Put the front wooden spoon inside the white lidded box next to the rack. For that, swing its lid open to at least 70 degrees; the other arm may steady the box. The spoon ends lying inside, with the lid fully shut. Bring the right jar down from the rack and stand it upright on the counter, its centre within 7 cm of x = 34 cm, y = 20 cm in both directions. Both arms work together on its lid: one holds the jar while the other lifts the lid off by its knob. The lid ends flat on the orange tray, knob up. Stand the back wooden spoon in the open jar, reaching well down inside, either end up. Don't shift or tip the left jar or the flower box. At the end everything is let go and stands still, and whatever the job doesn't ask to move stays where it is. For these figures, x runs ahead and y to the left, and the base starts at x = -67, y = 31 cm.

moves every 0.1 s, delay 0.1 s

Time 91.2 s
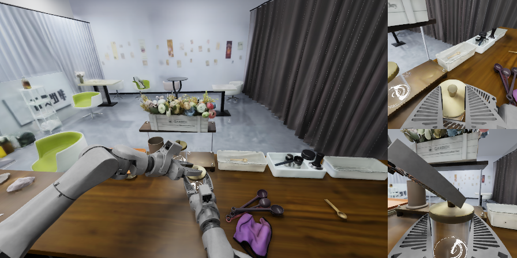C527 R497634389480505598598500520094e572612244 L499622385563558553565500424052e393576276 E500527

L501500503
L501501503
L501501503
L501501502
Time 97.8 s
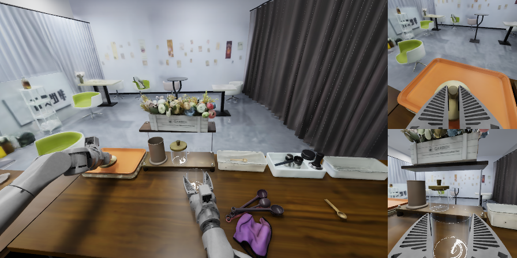C527 R497634389480505598598500520094e572612244 L378630419475557578595500531022e386570269 E500527

hold
R500501501500499500515
R500501501500499500515
R501500501500500500510
R500498501
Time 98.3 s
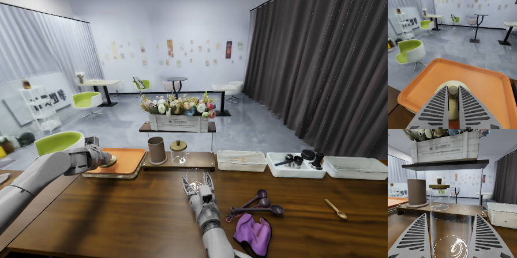C527 R497635389480505598598499520106e572612244 L378630419475557578595500531022e387570269 E500527

R500498501
R500498501
R500494500 L500503504
R500490500 L499505508499499500500
R501491500 L500505510
R502495500 L500502508
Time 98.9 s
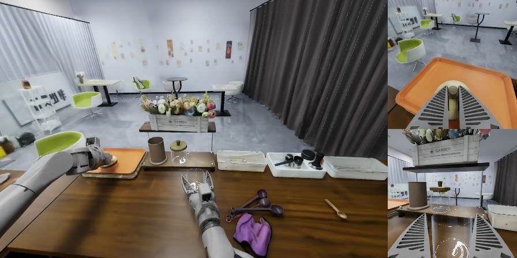C527 R496631388479505598598500521106e573612244 L378631421474558577595500532022e387570271 E500527

R502495500 L500503505
R502495500 L500503504
R502494500 L500504504
R502495500 L500504504
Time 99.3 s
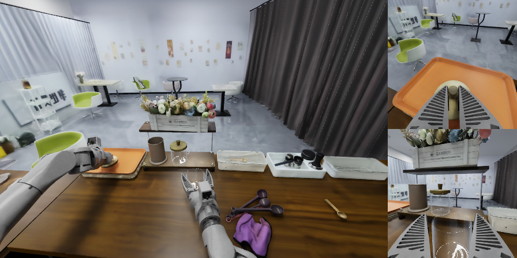C527 R496629388479505598598500521106e573612244 L378633422474558577595500532022e388571273 E500527

R502495501 L500503504
R502496501 L501502504500499501500
R502497500 L501502504
R502497500e498501496 L501502503
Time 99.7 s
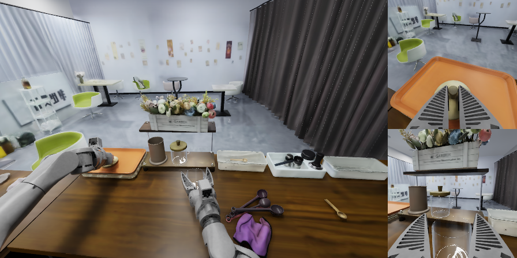C527 R496626388479505598598500521106e574612244 L378634423473558577594500533022e389571274 E500527

R502499501e497501495 L499501502
R499498499 L500502502
R499497499 L500503503
R499497500 L501503503
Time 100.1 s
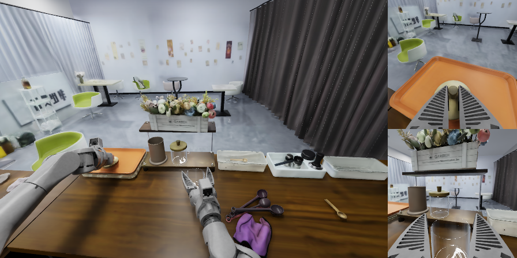C527 R496626388480505598598500520106e573612243 L378635423473558577594500533022e389571274 E500527

R500498501 L501502502
R501497501 L501502502
R501496501 L500503502
R501497500 L501503502
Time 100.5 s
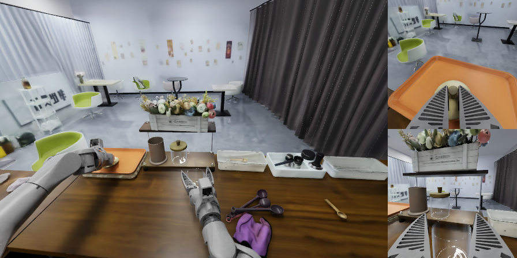C527 R496625388480505598598500520106e573612243 L378636424473558577594500533022e390572275 E500527

R501497500 L501503502
R502498501 L501503502
R502498501 L500503502
R502498500 L500502502
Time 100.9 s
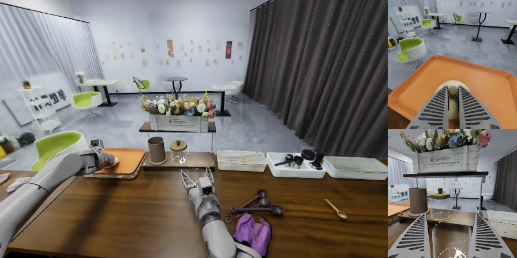C527 R496624388479505598598500521106e574612243 L378637424473558577594500533022e390572275 E500527

R502497500 L501502502
R502498501 L501502502
L501502502
Re497501497 L501502501
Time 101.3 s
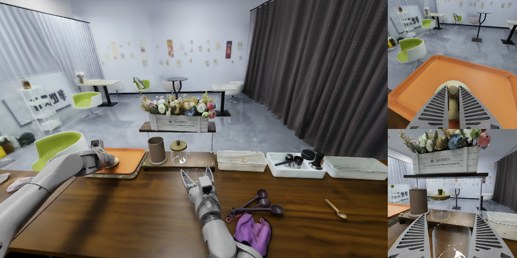C527 R496623388479505598598500521106e574612243 L378637424473558577594500533022e390572275 E500527

Re497501497
hold
hold
hold
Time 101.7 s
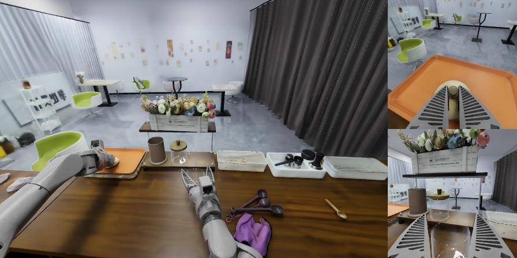C527 R497623388480505598598500520106e573612242 L378637425473558577594500533022e390572275 E500527

L501501500500500500535
L501501500500500500535
L500501500500500500522
L499500500500500500505
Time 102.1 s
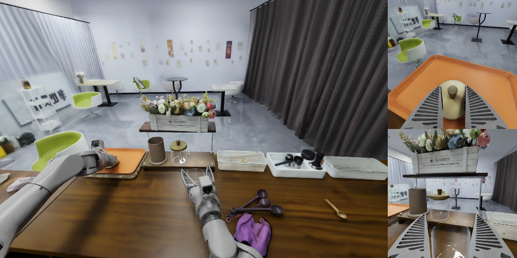C527 R497623388480505598598500520106e573612242 L378637425473558577594500533054e390572275 E500527

hold
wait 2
L500490495
L501480489
L506474481
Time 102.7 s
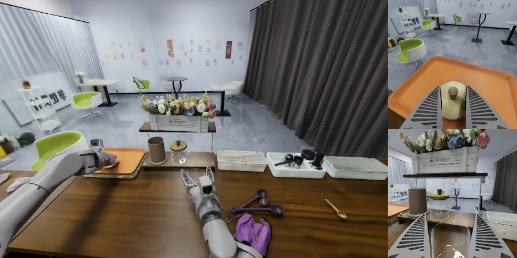C527 R497623388480505598598500520106e573612242 L378633423473557577594500533055e389572273 E500527

L510472475
L510476476
L509482479
L506492488
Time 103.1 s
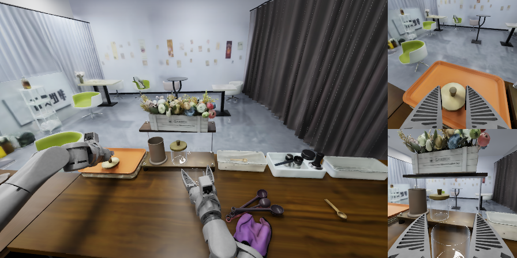C527 R497623388480505598598500520106e573612242 L381621415473557577594500534055e386570267 E500527

L503500495
L501502498
hold
hold
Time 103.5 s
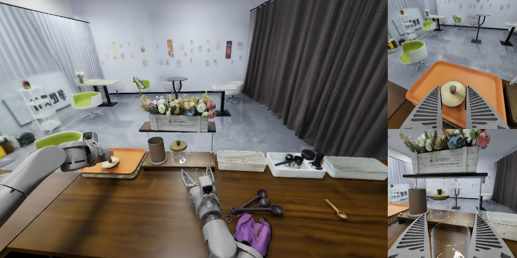C527 R497623388480505598598500520106e573612242 L382621414473558577594500533055e385570266 E500527

hold
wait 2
R513489501499500500494
R525477503497500500494
R535470503496500499488
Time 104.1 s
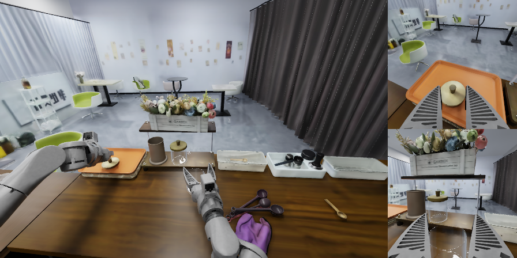C527 R502618389480506598598500520100e577611242 L382621413473558577594500533055e385570266 E500527

R538466502496500499488
R540465501496500499488
R540465501496500499488
R539465502496500499488
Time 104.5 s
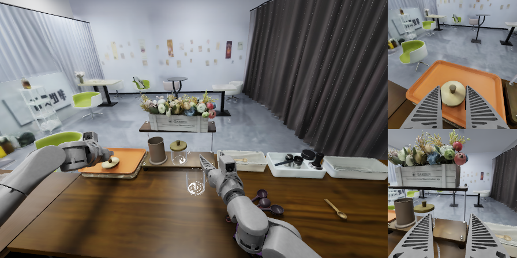C527 R517605391481511598598501519083e588608243 L382621413473558577594500533055e385570266 E500527

R539465502495500499488
R540465502495500499488
R539465501496500498488
R533471501496500498488
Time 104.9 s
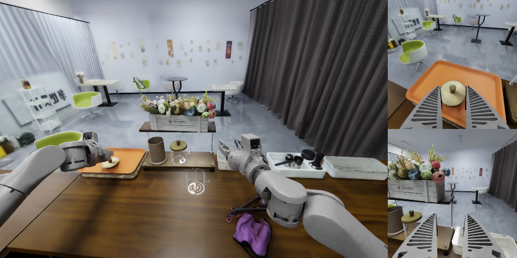C527 R536587393482517597598501518060e598603248 L382621413473558577594500533055e385570266 E500527

R528476501497500499488
R516486502499500500492
R503497500
R498502499
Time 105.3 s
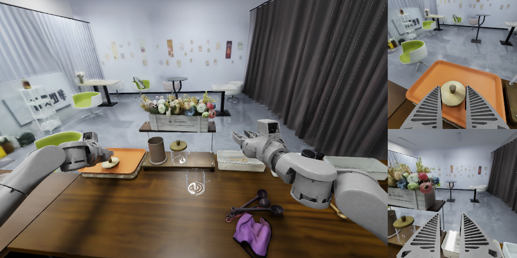C527 R544581394483519597598501518047e602599251 L382621413473558577594500533055e385570266 E500527

R499502500
hold
hold
hold
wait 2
